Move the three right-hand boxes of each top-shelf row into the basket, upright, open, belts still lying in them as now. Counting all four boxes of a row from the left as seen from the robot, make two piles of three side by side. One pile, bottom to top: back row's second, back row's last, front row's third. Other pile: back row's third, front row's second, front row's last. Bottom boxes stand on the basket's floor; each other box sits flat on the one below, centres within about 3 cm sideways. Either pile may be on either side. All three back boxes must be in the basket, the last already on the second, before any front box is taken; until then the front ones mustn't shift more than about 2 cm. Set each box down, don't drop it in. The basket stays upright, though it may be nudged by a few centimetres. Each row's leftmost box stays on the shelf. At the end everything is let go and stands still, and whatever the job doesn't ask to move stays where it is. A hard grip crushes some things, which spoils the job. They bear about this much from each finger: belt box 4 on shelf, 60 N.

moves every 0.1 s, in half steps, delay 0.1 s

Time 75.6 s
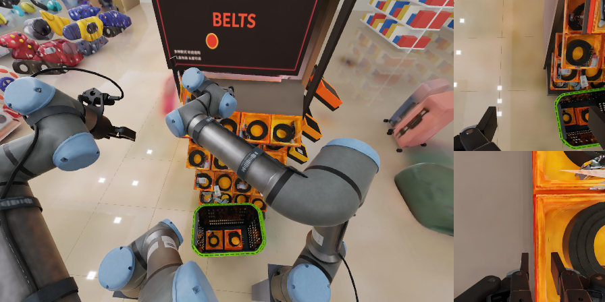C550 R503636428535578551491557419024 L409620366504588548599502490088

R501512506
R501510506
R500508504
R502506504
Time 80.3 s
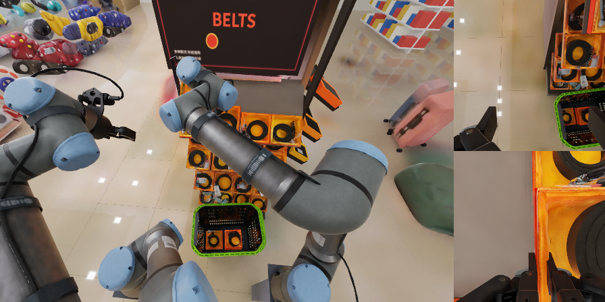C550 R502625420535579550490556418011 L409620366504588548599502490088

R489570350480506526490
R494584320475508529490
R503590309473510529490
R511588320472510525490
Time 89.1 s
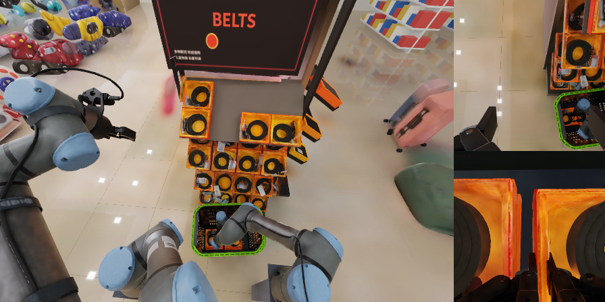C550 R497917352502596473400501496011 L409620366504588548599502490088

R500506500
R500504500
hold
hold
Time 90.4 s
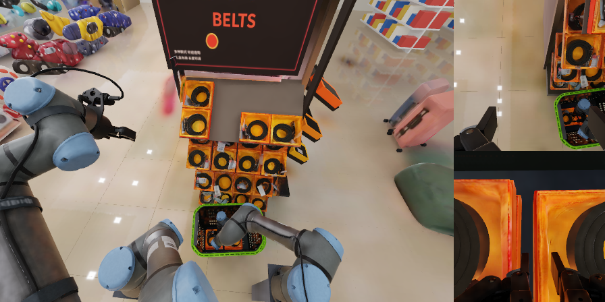C550 R497918351502596472400501496024 L409620366504588548599502490088

R498476502
R498456502
R498440502
R498410502
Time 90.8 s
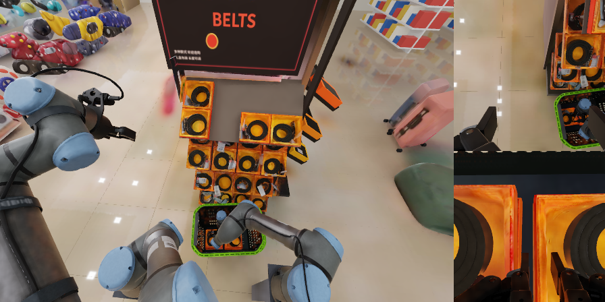C550 R498913351502596472400501496024 L409620366504588548599502490088

R498390502
R498376502
R498376504
R500376504
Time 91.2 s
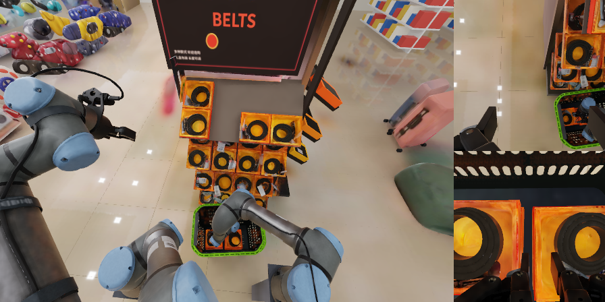C550 R498893351502596472400501496024 L409620366504588548599502490088

R502376504
R504376504
R507376505
R511376505
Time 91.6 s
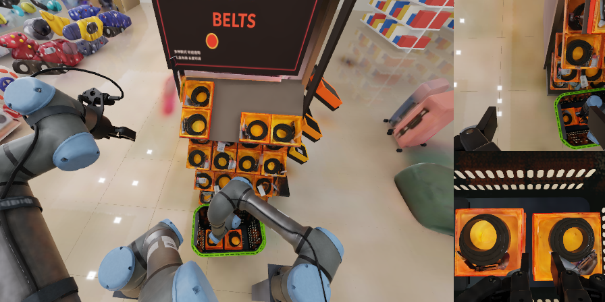C550 R498871351502596472400501496024 L409620366504588548599502490088

R511378507
R513378507
R513376507
R515376507
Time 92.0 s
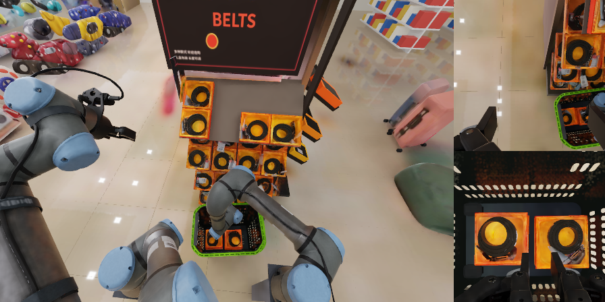C550 R500849352502596472400501496024 L409620366504588548599502490088

R515376507
R517378506
R519378506
R519378506
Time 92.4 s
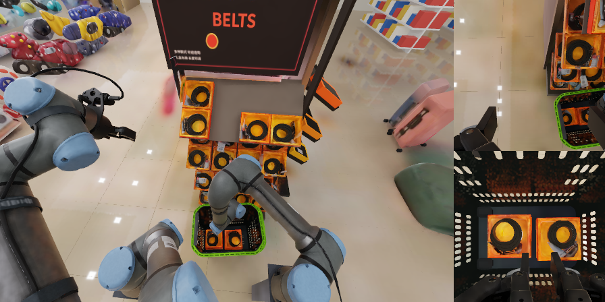C550 R504824353502596472400500496024 L409620366504588548599502490088

R519378506
R515390505
R515400505
R510426503
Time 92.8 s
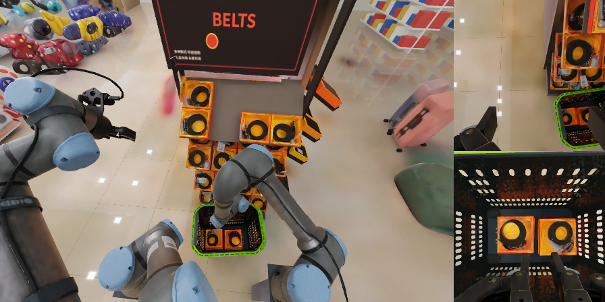C550 R506804354502596472400500496024 L409620366504588548599502490088

R510442503
R504472502
R502486502
hold
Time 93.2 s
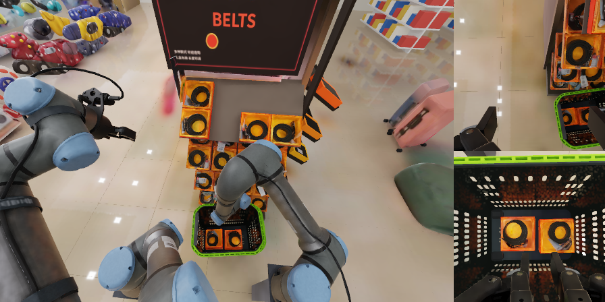C550 R507797355501596472400500496024 L409620366504588548599502490088

hold
R506470499502506502500
R512440497504512504500
R520398496507522505500
R522380496509526507500
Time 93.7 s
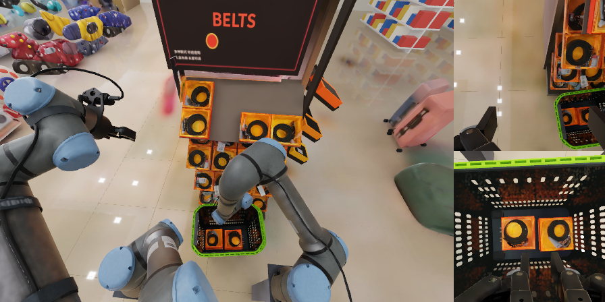C550 R509788354499597474400499502024 L409620366504588548599502490088

R524368498509530509500
R524368498511530509500
R524368498511532509500
R524368496511534509500
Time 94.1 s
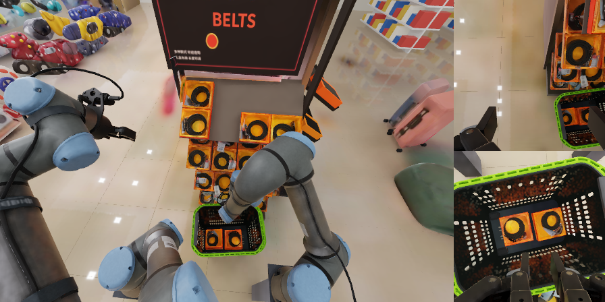C550 R514764354489598482402493521024 L409620366504588548599502490088

R524368498511534509500
R526368495511534509500
R526368495511536511500
R526368495511536511500
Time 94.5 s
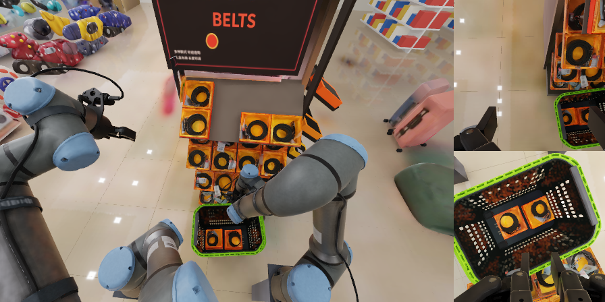C550 R518740353481598492410486541024 L409620366504588548599502490088

R526368495511538511500
R526368495511536509500
R528370495511538511500
R526370497511538511500
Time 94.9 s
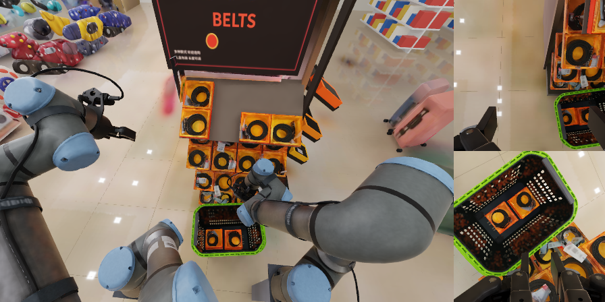C550 R522716353474596504423477559024 L409620366504588548599502490088

R526370499511538511500
R526370501511538509500
R525368514513538509500
R526370522513538511500
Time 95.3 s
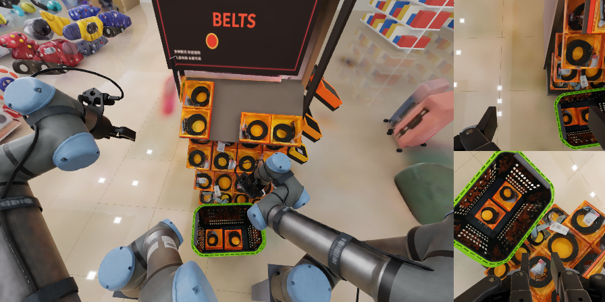C550 R527695353471594516438469572024 L409620366504588548599502490088

R524374540513536511500
R525378548511536511500
R523386566511538509500
R523392574511538509500
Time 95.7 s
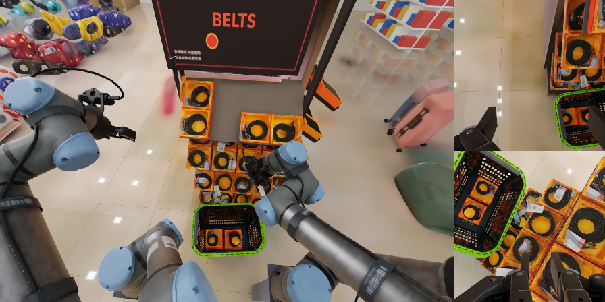C550 R531670361470590532461458582024 L409620366504588548599502490088

R521402590511536509500
R520410597511534509500
R516422607509532509500
R515426611511532509500
